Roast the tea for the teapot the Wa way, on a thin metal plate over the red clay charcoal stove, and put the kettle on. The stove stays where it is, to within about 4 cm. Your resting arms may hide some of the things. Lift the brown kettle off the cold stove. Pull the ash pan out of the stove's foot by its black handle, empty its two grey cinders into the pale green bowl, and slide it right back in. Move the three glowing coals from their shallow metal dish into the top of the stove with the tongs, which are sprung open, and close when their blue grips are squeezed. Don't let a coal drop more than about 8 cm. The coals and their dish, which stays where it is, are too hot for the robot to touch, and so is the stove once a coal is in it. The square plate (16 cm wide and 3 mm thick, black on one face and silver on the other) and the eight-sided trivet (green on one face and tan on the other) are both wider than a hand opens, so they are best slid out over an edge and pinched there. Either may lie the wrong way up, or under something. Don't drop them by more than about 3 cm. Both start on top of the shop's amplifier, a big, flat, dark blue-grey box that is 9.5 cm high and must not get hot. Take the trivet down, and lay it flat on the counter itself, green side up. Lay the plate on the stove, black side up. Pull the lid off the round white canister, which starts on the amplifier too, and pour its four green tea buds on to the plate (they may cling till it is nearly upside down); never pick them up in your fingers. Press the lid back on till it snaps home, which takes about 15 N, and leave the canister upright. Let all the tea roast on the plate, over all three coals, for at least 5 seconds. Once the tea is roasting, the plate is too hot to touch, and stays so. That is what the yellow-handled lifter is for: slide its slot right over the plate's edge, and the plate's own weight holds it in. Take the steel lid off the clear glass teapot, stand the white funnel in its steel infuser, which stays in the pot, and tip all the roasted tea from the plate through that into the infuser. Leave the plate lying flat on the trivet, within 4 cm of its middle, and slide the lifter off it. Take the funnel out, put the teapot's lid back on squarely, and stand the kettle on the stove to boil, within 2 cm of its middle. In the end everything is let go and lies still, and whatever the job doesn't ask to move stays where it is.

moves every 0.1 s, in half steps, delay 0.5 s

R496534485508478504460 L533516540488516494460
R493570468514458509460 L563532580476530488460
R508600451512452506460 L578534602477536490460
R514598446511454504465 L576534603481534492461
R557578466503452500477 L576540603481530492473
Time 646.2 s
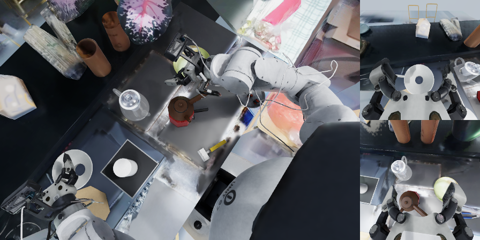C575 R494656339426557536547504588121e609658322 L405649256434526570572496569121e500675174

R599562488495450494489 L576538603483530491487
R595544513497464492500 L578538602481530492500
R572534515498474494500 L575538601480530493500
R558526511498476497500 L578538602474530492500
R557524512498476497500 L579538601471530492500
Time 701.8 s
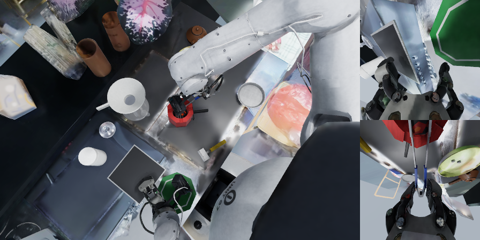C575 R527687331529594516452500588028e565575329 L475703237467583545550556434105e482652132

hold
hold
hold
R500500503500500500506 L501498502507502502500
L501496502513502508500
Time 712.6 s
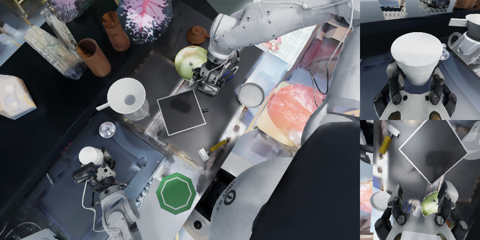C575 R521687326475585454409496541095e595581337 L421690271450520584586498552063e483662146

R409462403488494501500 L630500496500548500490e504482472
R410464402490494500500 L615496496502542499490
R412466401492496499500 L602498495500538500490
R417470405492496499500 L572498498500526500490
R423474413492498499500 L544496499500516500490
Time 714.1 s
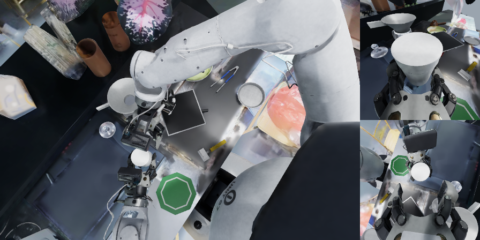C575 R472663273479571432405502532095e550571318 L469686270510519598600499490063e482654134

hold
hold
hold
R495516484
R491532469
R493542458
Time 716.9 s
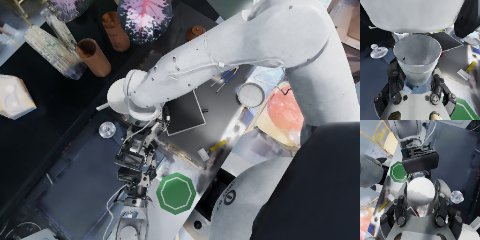C575 R468665262479571432405502532066e545571312 L469685270510519598599498490062e482654134

R500498503
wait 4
R502488513
R505476524
R471460545500510503490 L525488493502500476490
R441450555497520502490 L552476486501502452490
R409450559495530504490 L566472488498506444490
R397458553496534505490 L563472490496508445490
R422476537498524504490e479522499 L558474501496508445490
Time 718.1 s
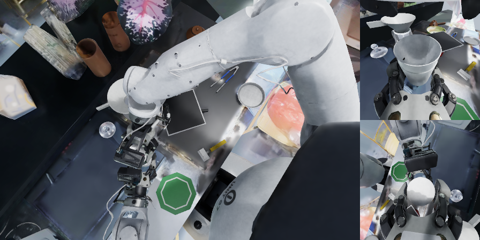C575 R468662263479570432405503532066e546570312 L469686270510520598599498490062e482654134

R451490522500514500490e487524510 L554480509494510446490
R476496505497506500490 L556484528488510448490
R492498499 L556488540484510449490
R500504497 L562492561478508451490
R500502497 L563500576470506455490
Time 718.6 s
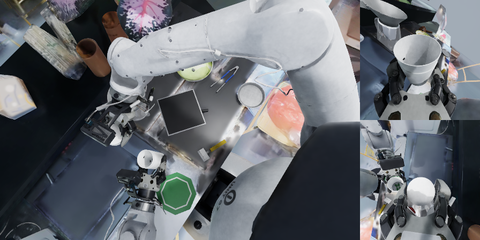C575 R450650276463567436414501551066e545569310 L482680268521515597589456488062e483654132

L573500590467504457490
Re506512518 L578504596464500459490e527558618
Re506514521 L590506598463496461490e543554626
L594504600461492462490
L590504592462488463490
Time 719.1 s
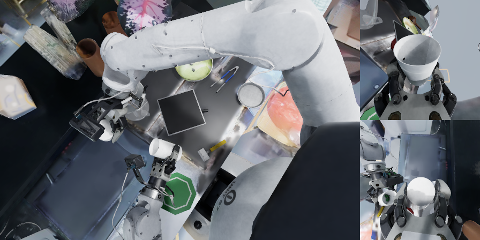C575 R446649278460567438417502555066e543572312 L496679277534518592558418495062e484660142

L583502585465484464490
L557502565468482461490
Re506512518 L534500552470480460490
Re507514520 L505500534476480468490
L499496521485484474490
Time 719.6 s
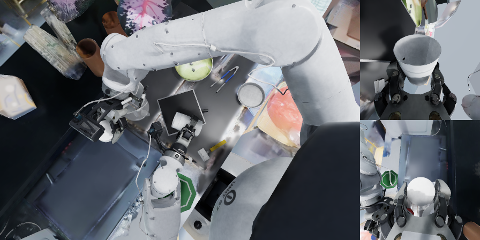C575 R446649278460566437416502555066e544574314 L516682301539537584524408530062e492672170

L491498514487484477490
L492498513486484478490
L491494514486486478490
Re505514516 L482498513485486484490
Re506514518 L479496516485486484490
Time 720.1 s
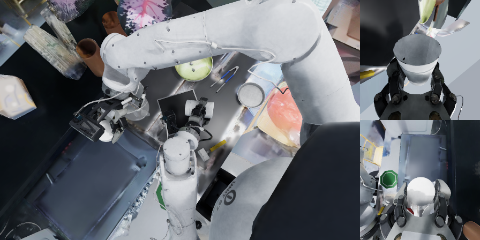C575 R446649278460567437416502555066e545575316 L525682314539547579490417555062e506675190

L487492515485486481490e472486519
L484492515487486482490
L484490515489486483490
L484486515489486478490
L484488515489486478490e502494519
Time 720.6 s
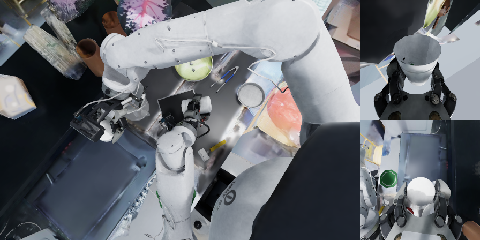C575 R446649278460567437416502555066e545576317 L523681318538549578465429561062e501673194

Re507514515 L472484513489480473490
Re505516516 L468480511489476466490
L476484505491482472490e509500508
L485490504494488482490e486496501
L488498501496494495490
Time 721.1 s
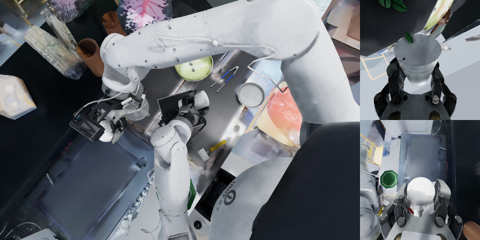C575 R446649278460567437416502555066e545577318 L519679321538551577446445564062e500671198

hold
hold
hold
hold
hold
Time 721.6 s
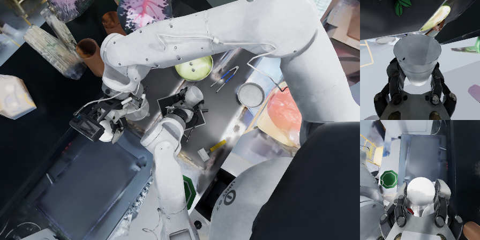C575 R446649278460567437416502555066e546579319 L513675323538549578427463558062e502670200

hold
L499488496503500500490
L496476491
L481474449517496515490e461514429
L465480408531492527490e443520365
L460494375535494536490
Re504512512 L464488367538494537490
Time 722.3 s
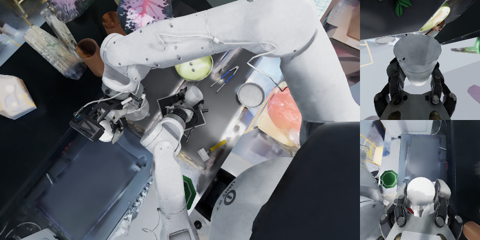C575 R446649278460567437416502555066e546579320 L513675323538549578427463558062e501671198

Re505514514 L460494372538496537490
L462502381536500538490
L457512394534502542490
L454520407533504543490
L452528424530506545490
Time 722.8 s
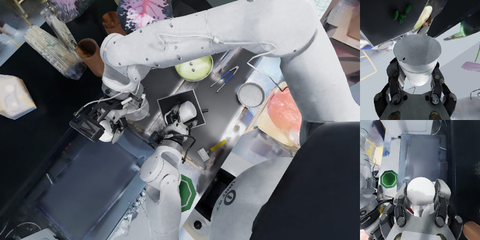C575 R446649278460567437416502555066e546579320 L505669304524536590434438542062e493672174

L453534435528508547490
Re504514512 L462530451526506551490e504478469
Re504514512 L469526459523504553490e510490480
L482516466522502551490
L485514471518500554490
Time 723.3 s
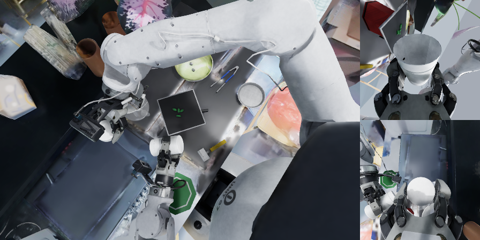C575 R446649278460567437416502555066e546581321 L494670278516509598465408515062e487660139

L493510478517498555490
L494506482515496556490
L499504488512496556490
L498502494510496556490
Re504514512 L496502501508494557490
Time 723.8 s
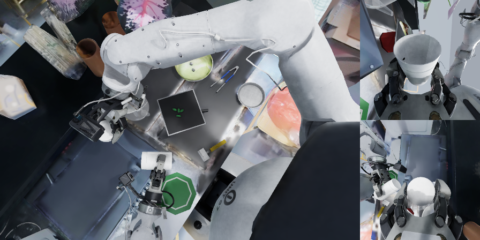C575 R446649278460567437416502555066e547582322 L487675267521495598512401492062e487655131

Re504516512 L494500505505494556490
L486504508501494557490
L478506511499494558490
L467512515496494558490e503510510
L457516520494494558490e499512516
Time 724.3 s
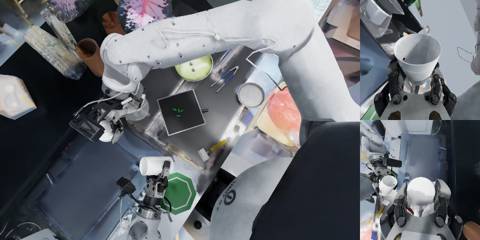C575 R446649278460567437416502555066e547582323 L486677264521495598561423483062e488654129

R515510493500496500490 L443524524491494554490
R529518488502492499490 L434532522490496553490
R564542469503480498490 L448536517491498537490
R589558455503472498490e529524531 L464538512494498522490
R597570446504470495490e523532530 L482530506497498510490
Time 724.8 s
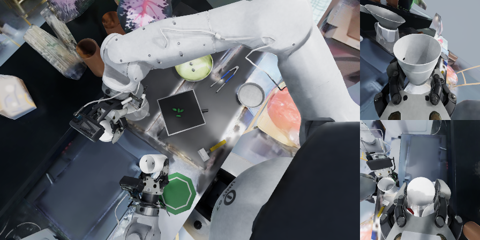C575 R446649278460567437416502555066e548584324 L481681266517507598593465486062e489655130

R589572442502472496490 L494520502
R552570443500482497490 L498508501
R521566449499492498490 L500504500
R504548462 L500502500
R503530470
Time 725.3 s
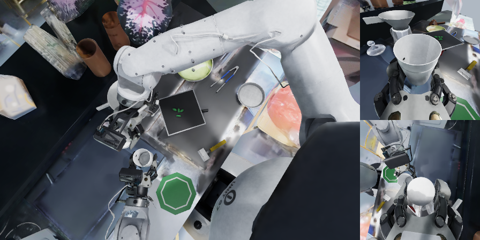C575 R459659272470570435409501542066e551587328 L470689270511519598599497490062e486657135

R499512486
R501504494e492496493
Re495494494
hold
hold
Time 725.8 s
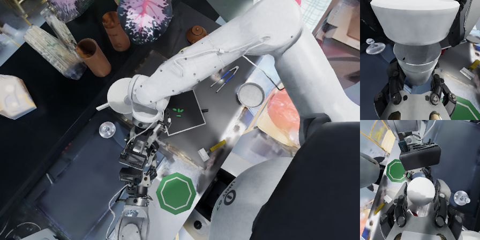C575 R468674262478570433405501532066e550594329 L469691270510519598599498490062e486658136

hold
R499508498
R498516501
R500522500
R500524500
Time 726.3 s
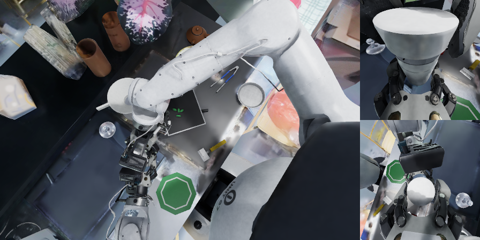C575 R468675261478570432405502532066e548594329 L469691270510519598599498490062e486658136

R502524499
R501530502e487502490
R500532503e486500488
R501534504
R504530509
R504528509505500496490
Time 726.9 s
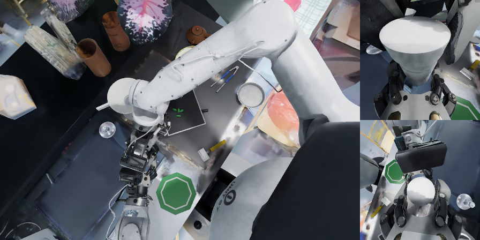C575 R467677260478570432405501532066e548595328 L469691270510519598600498490062e486658136

R504516509505500496490
R504504509506500498490
R504504509506502498490
R504506509
R503508508
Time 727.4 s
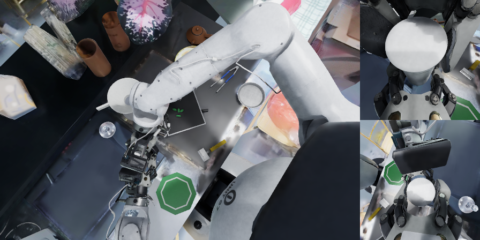C575 R467679259478568430405501531066e546595327 L469691270510519598600497491062e486658136

R503508508
R503506508
R503506508
R503506508
R503506508
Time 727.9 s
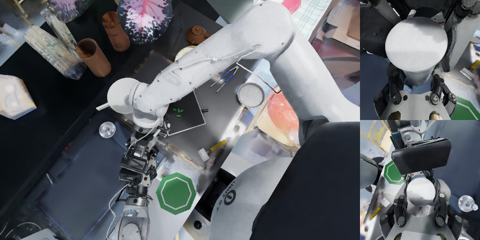C575 R467679259478570432405501532066e546595327 L469691270510519598600498491062e486658136

R501500504494500502490
R498494501488500504490
R497492502484502505490
R497492502479502506490
R497492502478502507490
R497492502478502507490e504510505
R498490501478500507490e500504500
R501496504482500506490
R498494504479502506490
R500494503478502507490
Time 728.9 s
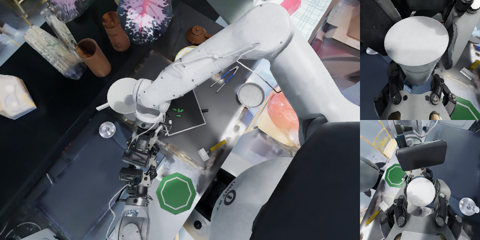C575 R467678259476560424405501531066e548599330 L469691270510519598600498490062e486658136

R498496501486500505490e495502496
Re491488492
hold
hold
R497498502
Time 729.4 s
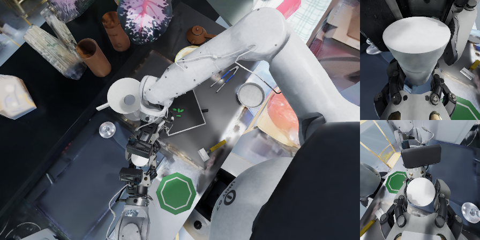C575 R467675259472543414405501531066e550603331 L469691270510519598600498490062e486658136

R497498502
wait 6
R502502499
R502504496
R502512496e487486490
R502520496e482486486
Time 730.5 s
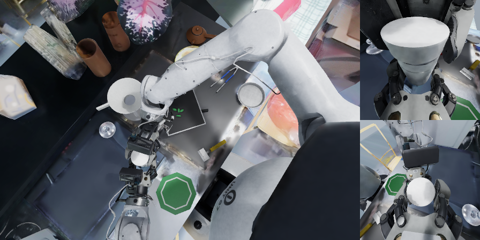C575 R467675259472538412405501531066e549604331 L469691270510519598600498490062e486658136

R504528499
R502532503
R501528502
R501530502e481496485
R503524500e483490485
R503520500506500498490
R503504500
R504490502
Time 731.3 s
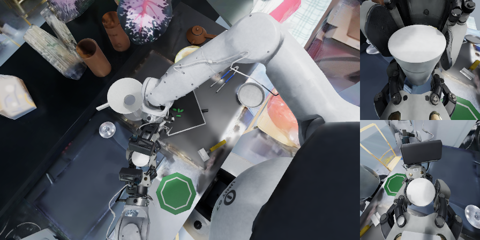C575 R467678258472537412405501531066e546603329 L469691270510519598600498490062e486658136

R506492501
R503494500
R500496500
R500494500
R500494500
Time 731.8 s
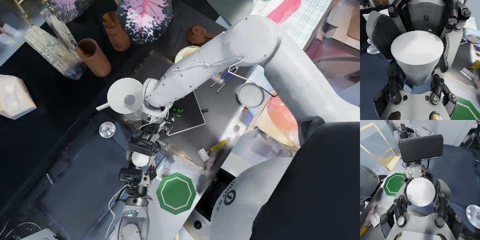C575 R467679258472538412405501531066e544601327 L469691270510519598600498491062e486658136

R500496500
R499496498
R499496498
R499496498498500501526
R499496498500500500526
R499498498500500500522
R503504498500498500506
R505504496
R502504499
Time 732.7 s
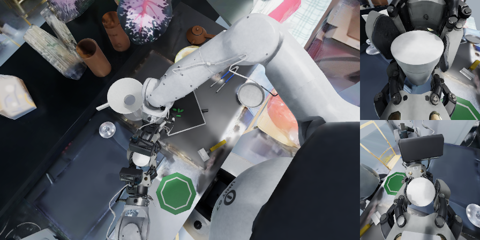C575 R467679259472539412405501531067e545600327 L469691270510519598599498490062e486658136

hold
R506496511
R510490523
R517474555 L500500500500500500529
R526464581e537466519 L500500500500500500529
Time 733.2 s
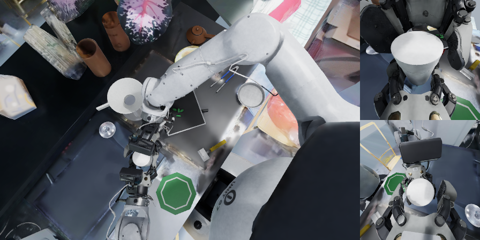C575 R467678259472539412405501531090e545600328 L469691270510519598600498490062e486658136

R564484577504516499460e577448535 L500500500500500500525
R602510561512528499460 L501496502501500502507
R633522529510526493464 L499490486
R634518511507524492483 L498484471
R633522499508522491493 L490474437500496500500
R632530495507522490500 L483462412500494500500
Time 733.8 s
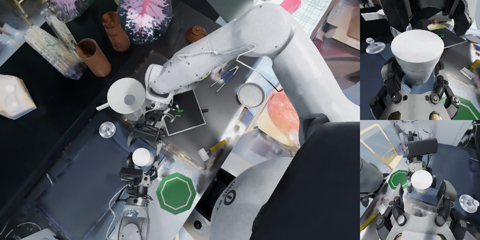C575 R472673270470539413405501533085e552596331 L469691270510519598600498490086e486658135

R627536491507522490500e632512508 L465466414498474501500
R624544491509524488500e633522499 L448472429498454501500
R616552494508528491500 L454478440500450500500
R612560498508530491500 L454480447500452500500
R602574508507534490500 L471486465502466499500
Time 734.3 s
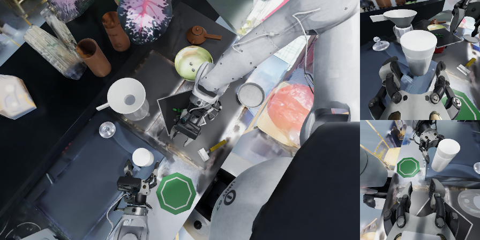C575 R503681277455550426415501553043e582587339 L468688261508519598600498492090e486652129

R596584517507536490500 L483490478502480499500e527502489
R568586516504532489500 L491494492502490499500e519506495
R543584507503528490500 L496496498
R508560501502518496500e560582487
R492536489499506498500e560572480
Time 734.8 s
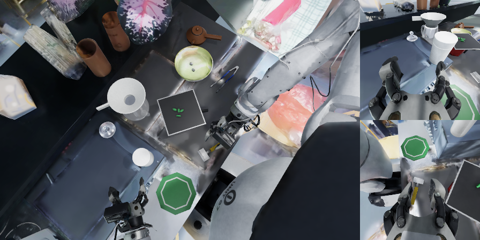C575 R532696278444561444430501572043e609592338 L455682245471520594595499530090e491639116

R484512492
R492502499
hold
hold
hold
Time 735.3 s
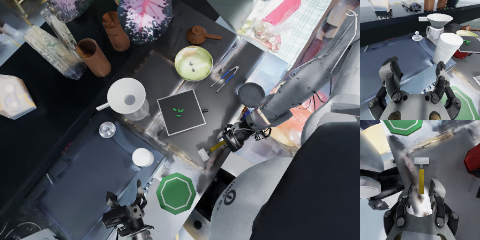C575 R543714280438567460447502585043e619605337 L454681243465519592593498536090e493639114

R487516492
R472530483
R463530485
R463524488500506503500
R471516495
R481510495
R493508500500502500460
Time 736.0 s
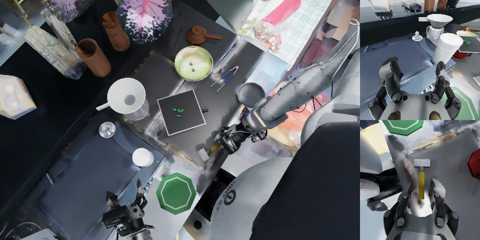C575 R541717278438567459446502584043e627614333 L454681243465519592593498536090e494639114

R500500500
R500500500500500500513
R503502498502496499527
R498500497500500500522
R500502500500500500506
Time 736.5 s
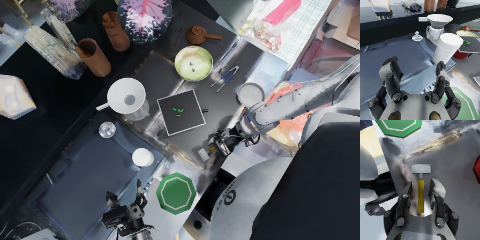C575 R535721276437567460448501585037e637630321 L454681243465519592593498536090e494639114

hold
hold
hold
hold
R500502503500502500494
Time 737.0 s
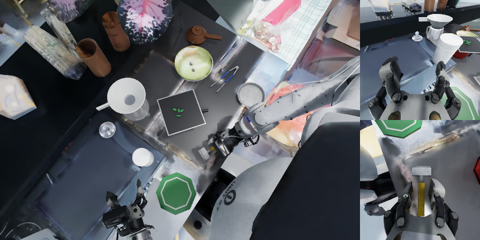C575 R535721276437567460448501585042e638632320 L454681243465519592593498536090e494639114

R499504506499504498494
R501504504499504498460
R502504503500502500462
R504504499500500500475
R504504499499500498484
R506504501500500497484
R506504501500500497484
R504488502
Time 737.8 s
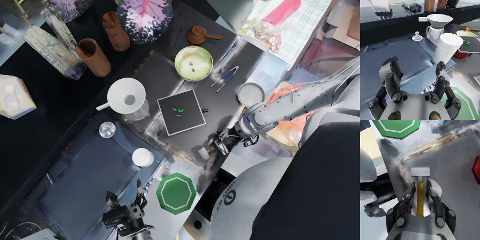C575 R535721276436566461449502586022e638632320 L454681243465519592593498536090e494639114

R504472502
R505468516
R506472528
R510480540500500500490
R511480537
R529478574503502498490
